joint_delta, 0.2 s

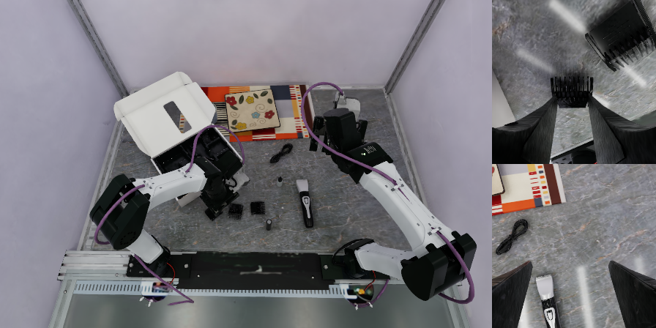R joints 24 68 64 -36 28 19, 323 -232 230, 81 -14 -57, -15 -99 3, 86. L joints -43 91 55 -48 1 6, 182 136 32, 7 -8 -99, -76 -66 0, 34. Camera -165 -4 944, 49 4 -87, 1 -100 -3

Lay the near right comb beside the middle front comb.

L490494483506492485496
